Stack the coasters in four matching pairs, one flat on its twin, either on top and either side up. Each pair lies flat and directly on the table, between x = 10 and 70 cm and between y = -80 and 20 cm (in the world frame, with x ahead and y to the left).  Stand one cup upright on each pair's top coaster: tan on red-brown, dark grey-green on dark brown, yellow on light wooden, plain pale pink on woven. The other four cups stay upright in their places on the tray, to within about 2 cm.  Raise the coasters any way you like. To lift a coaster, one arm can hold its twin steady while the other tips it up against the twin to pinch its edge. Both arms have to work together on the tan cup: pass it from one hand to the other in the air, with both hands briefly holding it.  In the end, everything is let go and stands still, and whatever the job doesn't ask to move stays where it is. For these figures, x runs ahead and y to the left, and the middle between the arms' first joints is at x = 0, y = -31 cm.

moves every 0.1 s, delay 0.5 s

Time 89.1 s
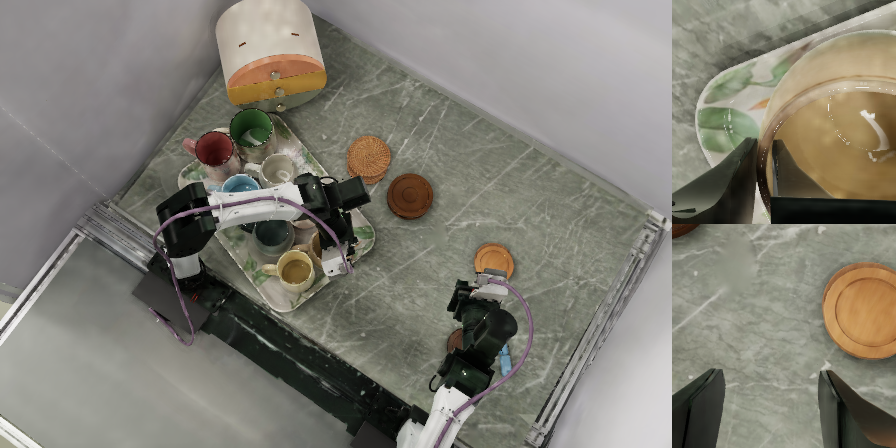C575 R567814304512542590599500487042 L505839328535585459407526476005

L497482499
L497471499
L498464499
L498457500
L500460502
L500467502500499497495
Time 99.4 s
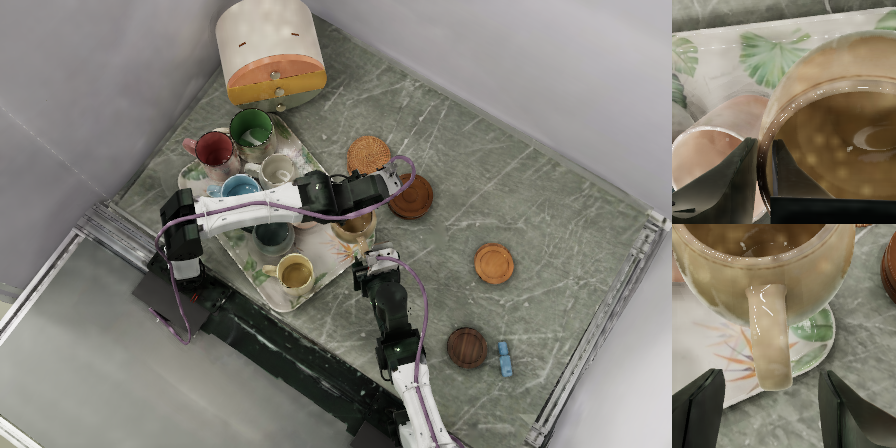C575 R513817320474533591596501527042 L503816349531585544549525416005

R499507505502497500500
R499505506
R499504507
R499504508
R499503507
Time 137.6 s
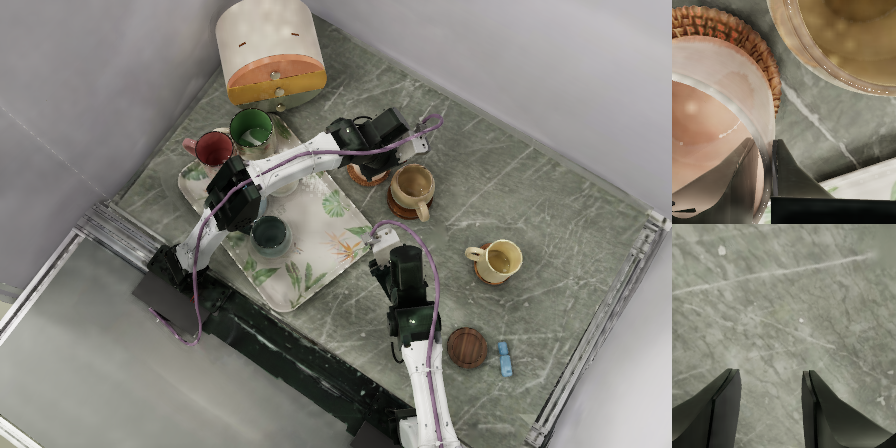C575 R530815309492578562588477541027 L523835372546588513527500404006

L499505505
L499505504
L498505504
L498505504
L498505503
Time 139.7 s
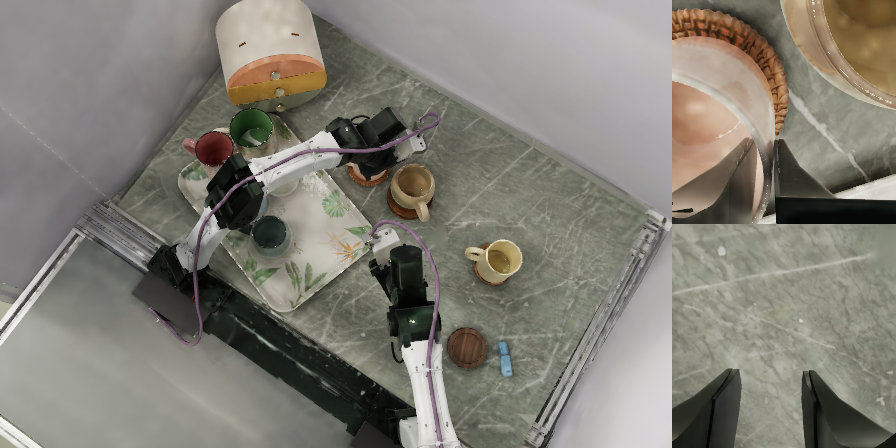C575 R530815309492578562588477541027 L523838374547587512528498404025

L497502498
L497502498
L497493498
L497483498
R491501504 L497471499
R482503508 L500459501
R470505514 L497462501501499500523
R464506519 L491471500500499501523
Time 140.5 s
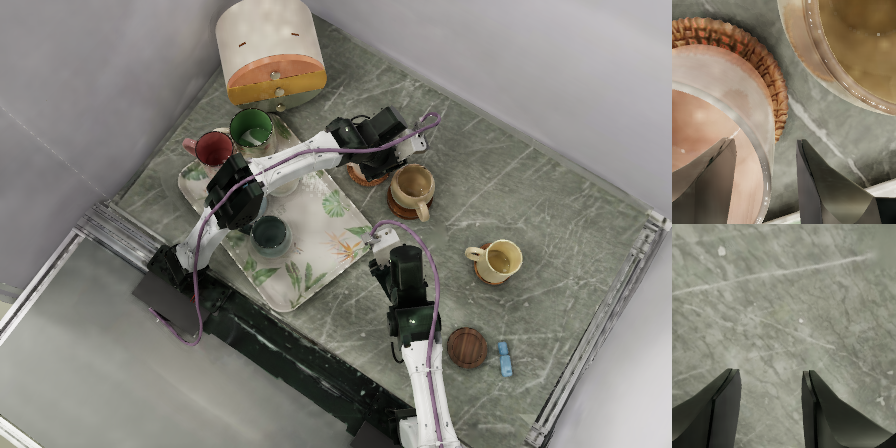C575 R530815309492578562588477541027 L524837374547587512527498404026

R468504521502504501500 L487483498499498503517
R467501523503505502500 L479486501499497503500
R468500524503506502500 L474481505500496500500
R464501526504505502500 L469476509502495498500
R473501520503505501500 L472475509502495498500
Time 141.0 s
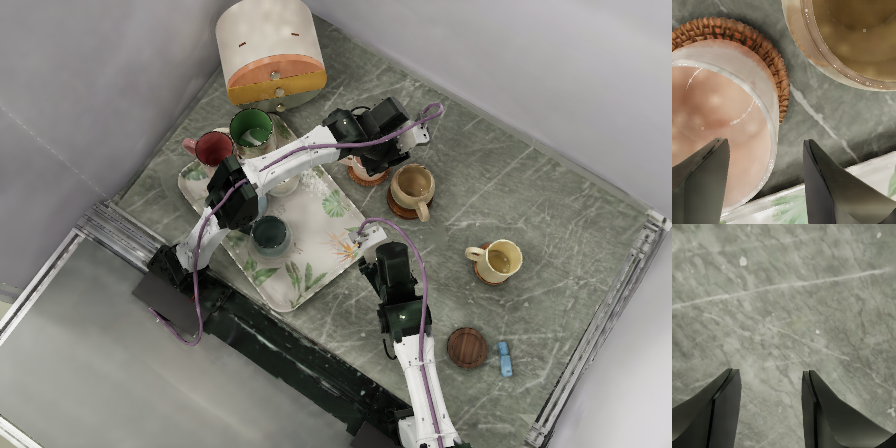C575 R521817311490580560586477545027 L524826374548587513527499404048

R474502519503505501500 L470469510504495495500
R472501520503505501500 L467469511504495495500
R465501524503504501500 L457472510504494496500
R473503518503504501500 L468472511504495495500
R473504518502504501500 L468472512504494494500
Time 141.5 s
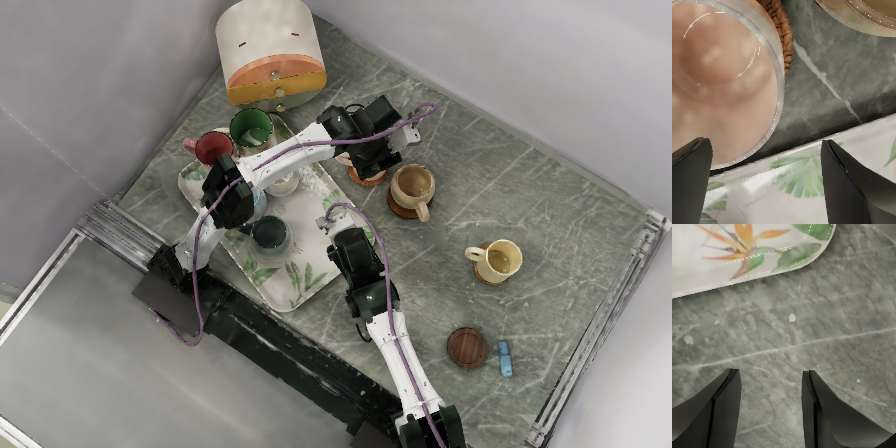C575 R506820319490580560586477545027 L515827374542590511530497405049

R473502519502505501500 L467474511504495494500
R465501524503504501500 L459477510503494495500
R473504516502504501500 L468477509504495495500
R475507513500504500500 L469475510505495495500
R475506515500504500500 L468476508504496495500
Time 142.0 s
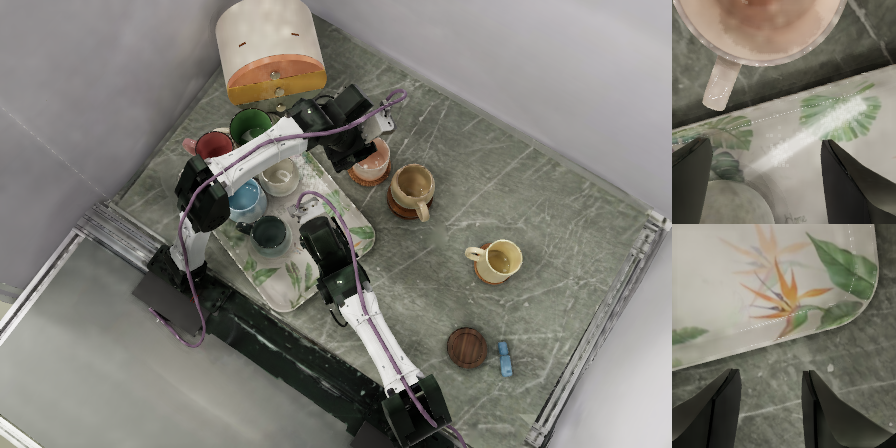C575 R494821324490579560587477545027 L502821377543589515537498407049

R467503521501504500500 L460478508503495496500
R475506513500503499500 L466480509503495496500
R479509509499504498500 L465479507503496497500
R482508509499504498500 L464481504502497497500
R477505514500504499500 L457482503501496498500
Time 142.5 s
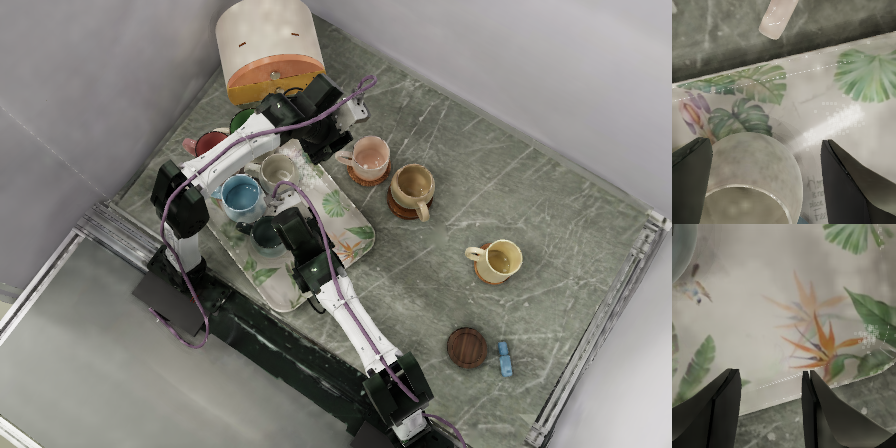C575 R481822332489578562587478543027 L489817380543588519542499409049

R483506510499503499500 L463484502501496498500
R488508506499503498500 L463483502502496498500
R493507504498504497500 L463483500502497498500
R491505506499504498500 L457484502501496498500
R494505505499503498500 L464485501501496498500
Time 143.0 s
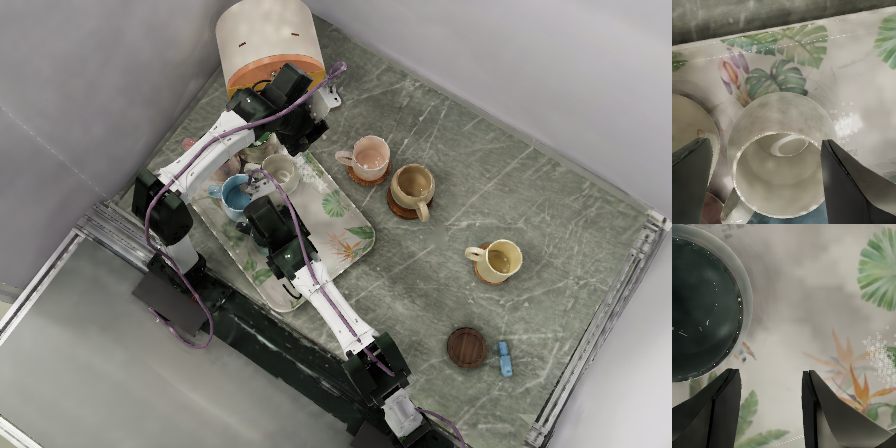C575 R468823339488577563588478543027 L475813384543587524549499413049

R500507500499503498500 L468486499501497498500
R505506498499503497500 L473488497501499499500
R506504499499503498500 L473489497500498499500
R505504500499503498500 L473489499
R505503500499502498500 L479488497501498498500
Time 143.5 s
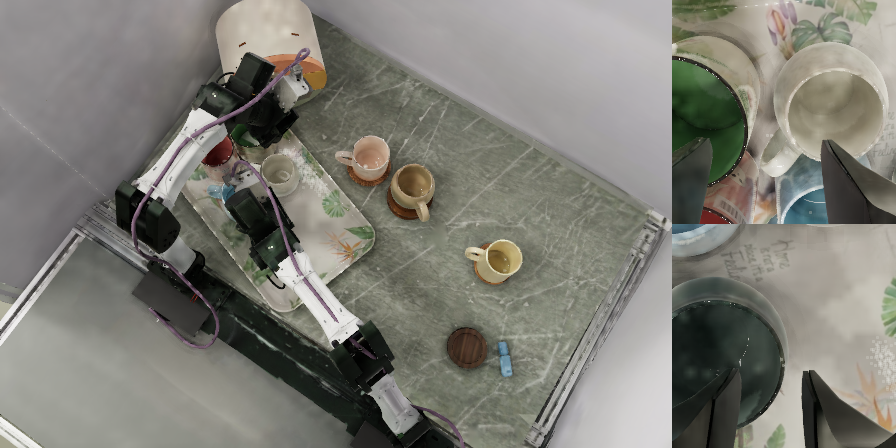C575 R461824342488577563588479543027 L460808388542586529556500417049

R504503500 L484488496
R503503500 L487487496502500498500
R502502501 L488487496502500498500
R501502500 L489488497
R501501500 L489488497502499498500
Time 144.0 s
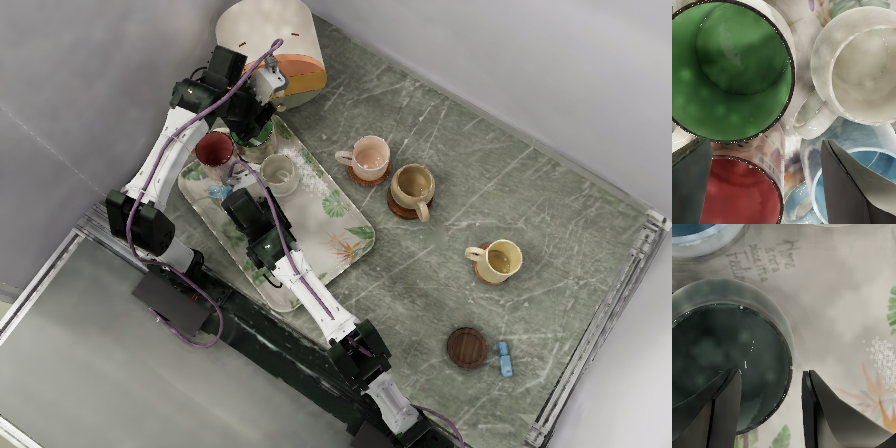C575 R461825342490578562588478542027 L450807389541586530559500419049

L490487498502499497500
L492486498503499497500
L495486497503499497500
L498487497503500498500
L499487496503500498500
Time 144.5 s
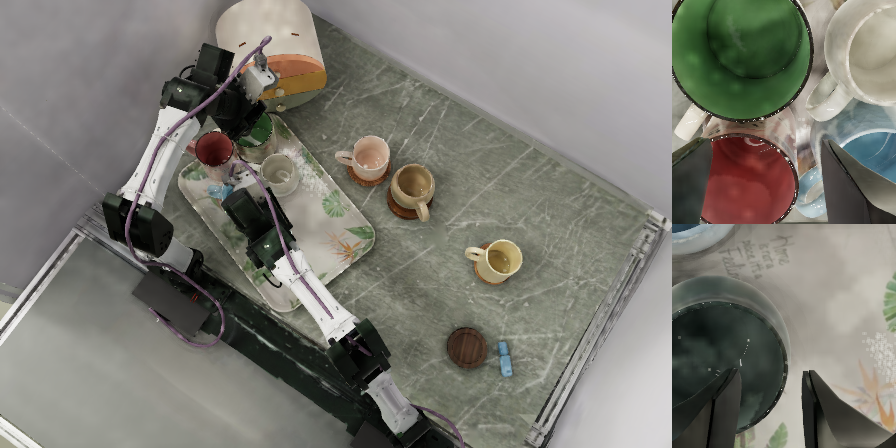C575 R462825341491578562588477541027 L446806389540587530560500420049

L499488497502500498500
L499488497503500498500
L499488497503500498500
L499490499503500498500
L499494501
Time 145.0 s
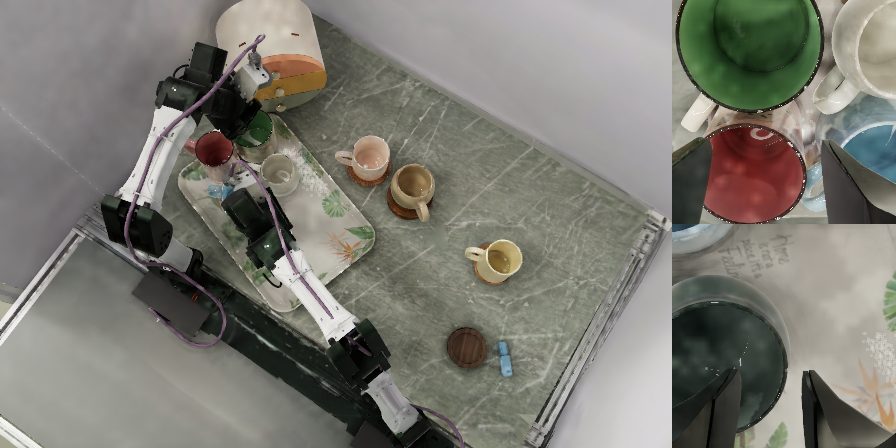C575 R462825341492578562588477541027 L445806390541586530560499420049

L500499502
L500502501
L501503501
L501502501
L501503501
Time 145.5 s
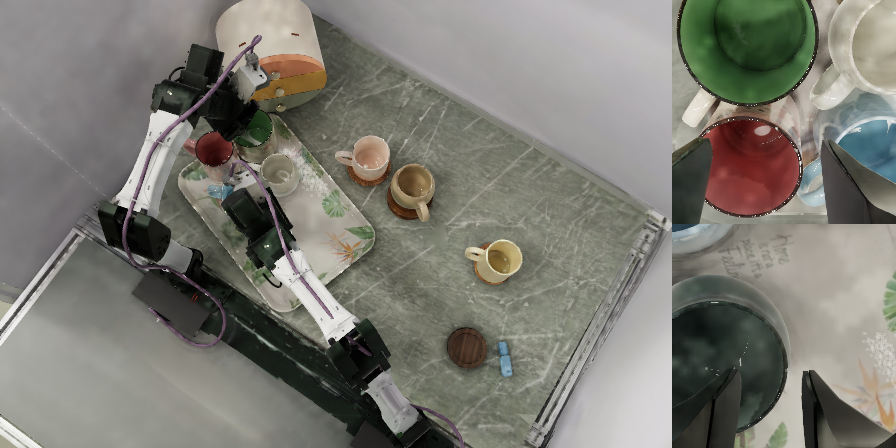C575 R462825341492578562588477541027 L444802388542584533560501420049

L501503501
L501502501
L501502501
L501502501
L501502501
R502508501 L501502501
R503517503
R505525504
R504527505
R504522508502500502500
R503517511503500503500
R503515511504500503500
R503516511503499503500
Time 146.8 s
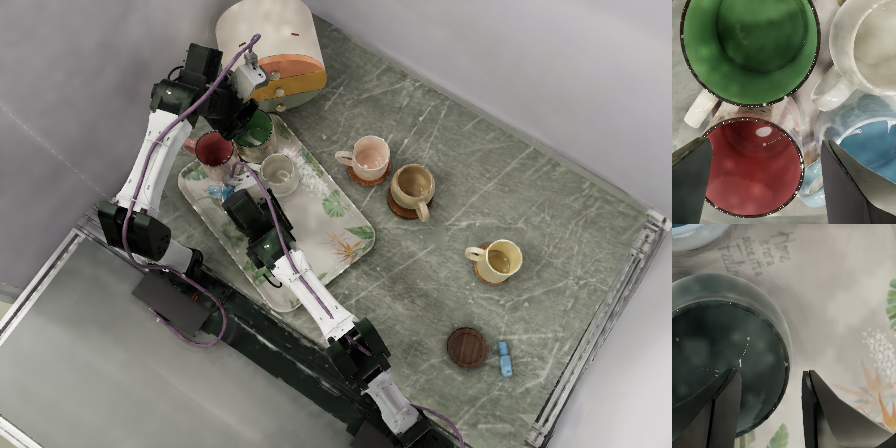C575 R463830341493579561588476541027 L444802389542585532560500420049

R502512508503499502500
R500505507502498502500
R499501506502499502500
R499500505
R500501504501499502473
